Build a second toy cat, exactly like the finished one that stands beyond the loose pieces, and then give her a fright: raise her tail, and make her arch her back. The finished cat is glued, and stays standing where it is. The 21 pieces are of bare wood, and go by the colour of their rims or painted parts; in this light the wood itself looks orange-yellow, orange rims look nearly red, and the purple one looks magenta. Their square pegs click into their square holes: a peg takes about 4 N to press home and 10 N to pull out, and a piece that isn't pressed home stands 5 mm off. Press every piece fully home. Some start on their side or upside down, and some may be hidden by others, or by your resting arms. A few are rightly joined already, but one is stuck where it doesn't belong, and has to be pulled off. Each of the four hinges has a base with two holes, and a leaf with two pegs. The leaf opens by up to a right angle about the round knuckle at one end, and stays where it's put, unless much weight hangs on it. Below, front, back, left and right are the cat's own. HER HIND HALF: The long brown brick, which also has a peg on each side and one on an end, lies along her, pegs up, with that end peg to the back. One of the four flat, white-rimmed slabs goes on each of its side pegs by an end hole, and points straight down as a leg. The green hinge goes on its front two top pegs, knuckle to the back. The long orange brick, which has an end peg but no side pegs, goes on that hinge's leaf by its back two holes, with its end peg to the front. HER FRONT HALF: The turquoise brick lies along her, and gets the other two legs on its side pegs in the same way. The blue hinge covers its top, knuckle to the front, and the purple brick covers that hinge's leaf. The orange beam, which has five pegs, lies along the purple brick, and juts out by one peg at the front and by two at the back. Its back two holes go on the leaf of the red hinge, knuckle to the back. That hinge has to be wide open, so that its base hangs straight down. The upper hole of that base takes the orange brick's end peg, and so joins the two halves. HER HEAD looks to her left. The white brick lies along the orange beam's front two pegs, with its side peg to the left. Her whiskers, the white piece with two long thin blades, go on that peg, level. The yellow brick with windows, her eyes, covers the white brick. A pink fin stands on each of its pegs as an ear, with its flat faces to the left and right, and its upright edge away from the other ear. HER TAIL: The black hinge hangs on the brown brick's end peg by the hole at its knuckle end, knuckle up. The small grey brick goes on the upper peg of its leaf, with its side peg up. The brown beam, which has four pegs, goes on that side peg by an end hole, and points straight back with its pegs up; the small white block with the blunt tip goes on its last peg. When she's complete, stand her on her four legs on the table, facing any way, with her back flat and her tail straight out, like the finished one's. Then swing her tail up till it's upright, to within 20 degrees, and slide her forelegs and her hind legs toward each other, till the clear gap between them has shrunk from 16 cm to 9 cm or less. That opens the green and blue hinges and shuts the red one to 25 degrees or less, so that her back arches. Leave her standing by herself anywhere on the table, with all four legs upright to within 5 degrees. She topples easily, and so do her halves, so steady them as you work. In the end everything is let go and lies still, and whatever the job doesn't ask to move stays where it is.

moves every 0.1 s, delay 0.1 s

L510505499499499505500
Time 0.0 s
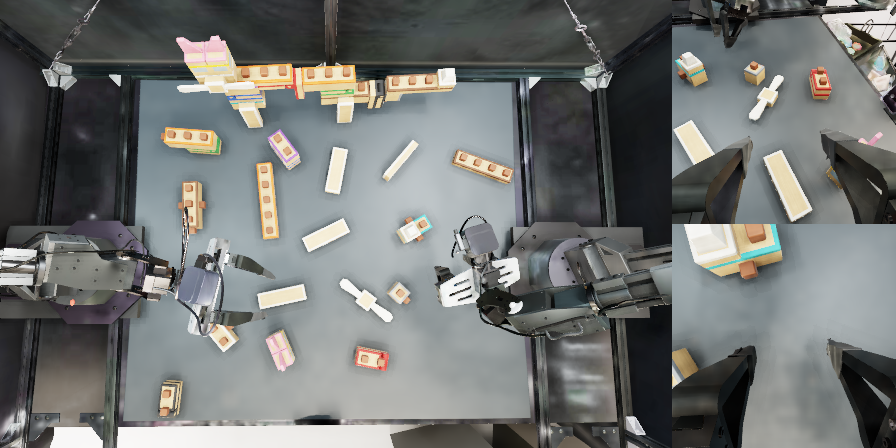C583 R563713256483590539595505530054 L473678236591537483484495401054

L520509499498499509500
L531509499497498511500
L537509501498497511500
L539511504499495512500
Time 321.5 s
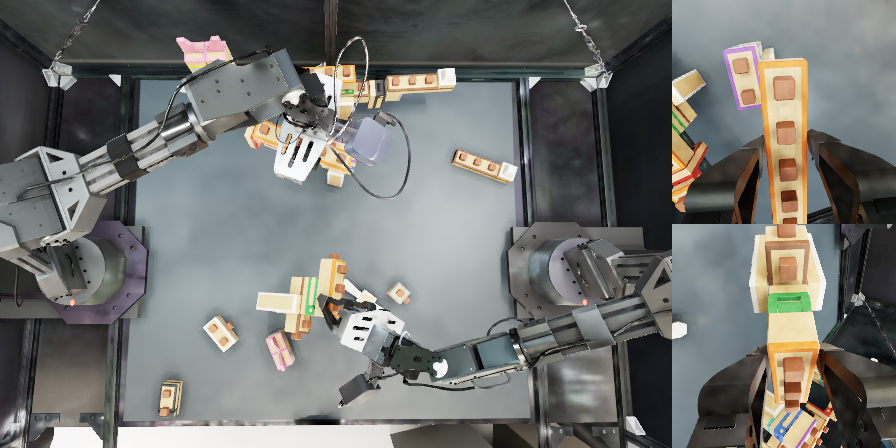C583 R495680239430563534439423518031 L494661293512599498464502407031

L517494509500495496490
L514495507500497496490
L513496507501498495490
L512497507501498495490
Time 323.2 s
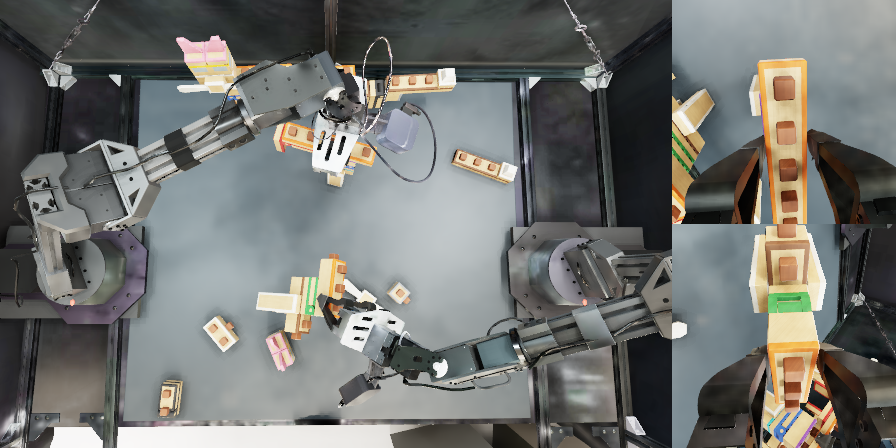C583 R495680239430563534439423518031 L505671298513599496473500404031

L502487502501500496490
L501489502501499497490
L501489500
L500491500
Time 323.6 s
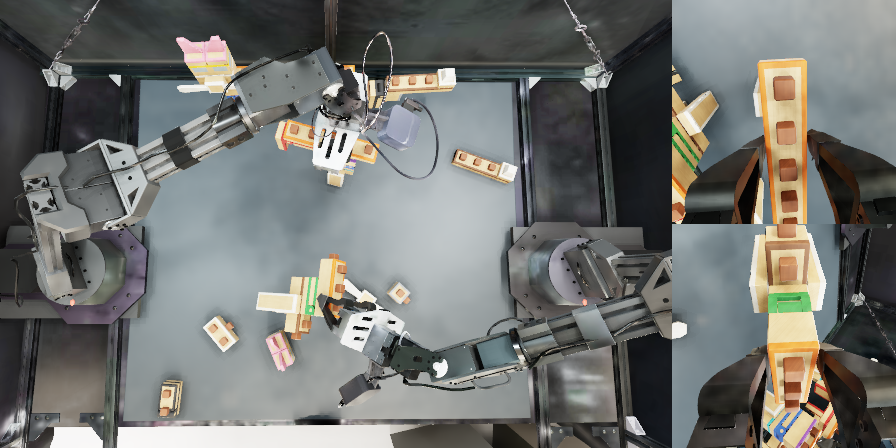C583 R495680239430563534439423518031 L505670299515599497473501404031

L500494500
L500497500
hold
hold
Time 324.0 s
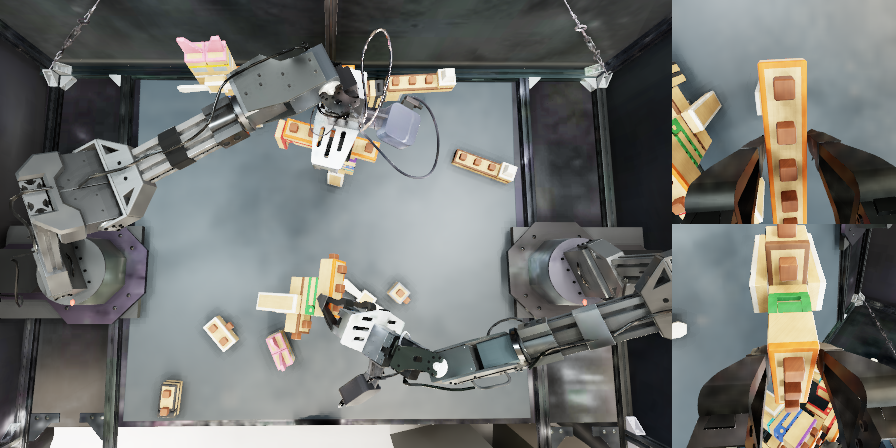C583 R495680239430563534439423518031 L505668299516599497473502404031

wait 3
L500502500
L500504500
L500506500
L499508499
L497509499
L497509499
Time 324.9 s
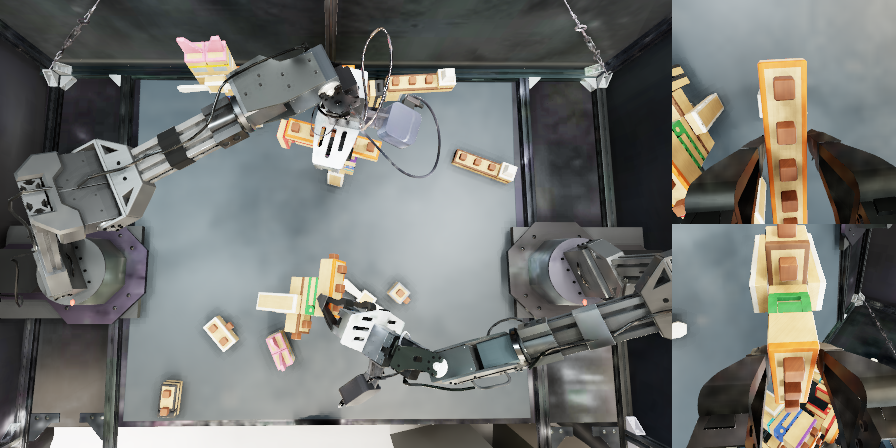C583 R495680239430563534439423518031 L506668299518598498473503404031

L498510499
L498510499
L498511499
L497511499
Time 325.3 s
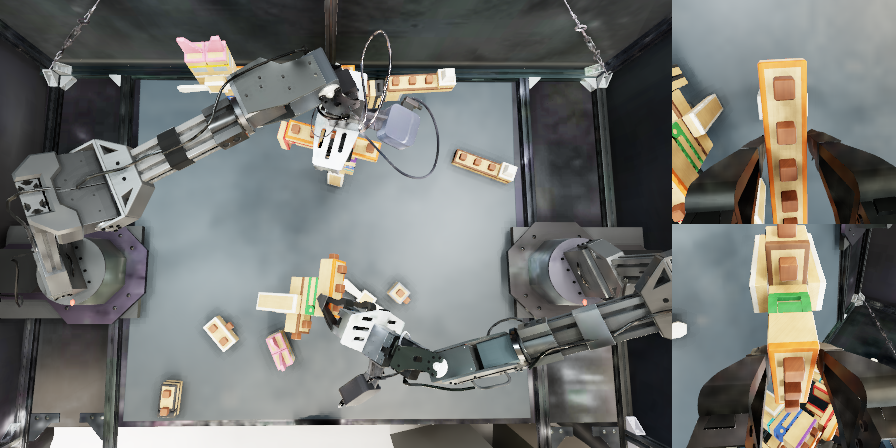C583 R495680239430563534439423518031 L506670299518598498474503404031

L497510499
L497510499
L498509498
L498508498
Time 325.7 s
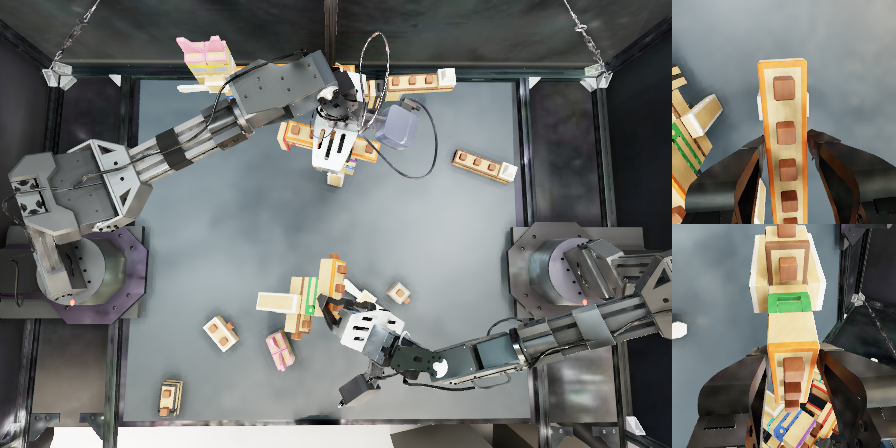C583 R495680239430563534439423518031 L506671299518598498474503403031

L498507498
L498507498
L498507498
L498506499
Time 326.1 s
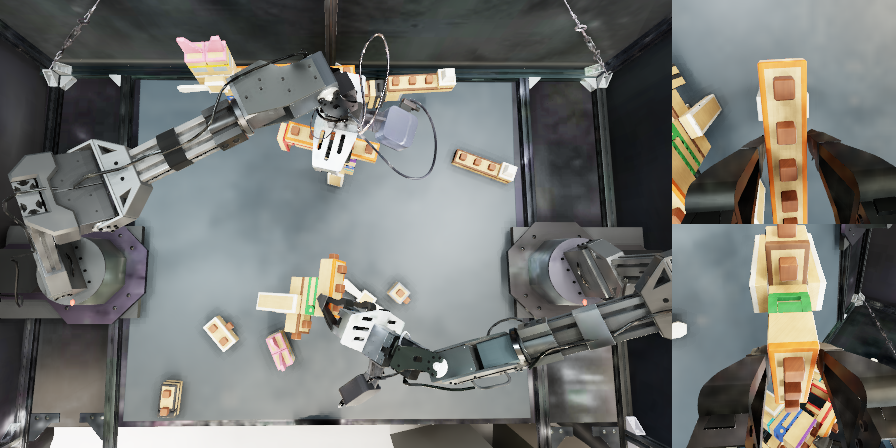C583 R495680239430563534439423518031 L506672299518598498474503403031

L499505499
L499505499
L500504499
L500505499
L500505499
L500505499
L499504500
L500503500
L500503499
L500504499
L499504500
L500503500
L500503500
L500503499
L500503500
L500503500
L500503500
L500503500
L500503500
L500503500
L500503500
L501503499
L500504498
L501504498
L501505498
L501505498
L501505498
L500505499
L500506499
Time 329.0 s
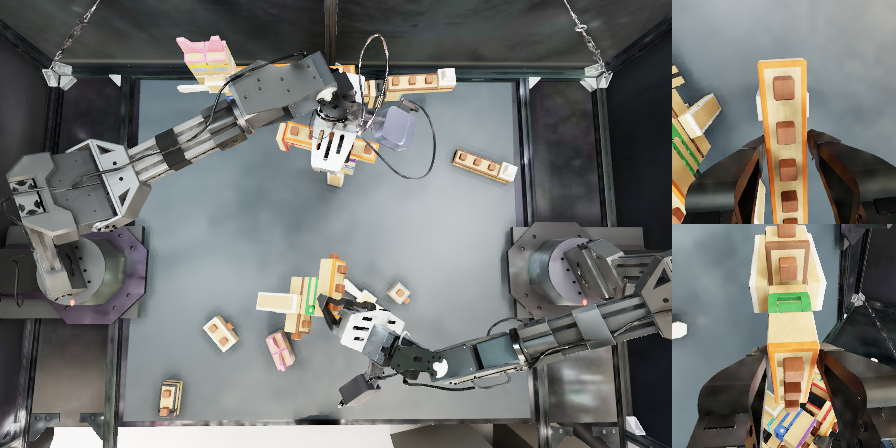C583 R495680239430563534439423518031 L505672299518598498474503404031

L500506499
L500506499
L500506499
L500506499
L500506499
L500506499
L500506499
L500506499
L500506499
L500506499
L500506499
L500506499
L500506499
L500506499
L500497499
L500489499
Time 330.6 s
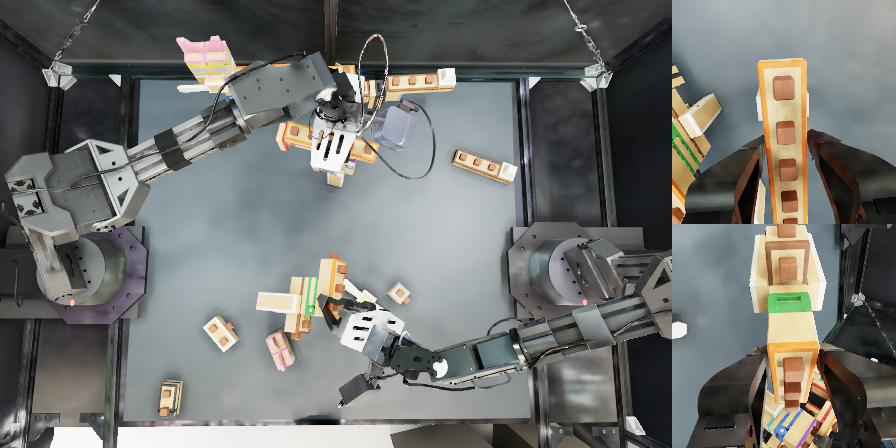C583 R495680239430563534439423518031 L505672299518598498474503404031

L501487498
L502485498
L504484500502500497490
L505487500502500497490
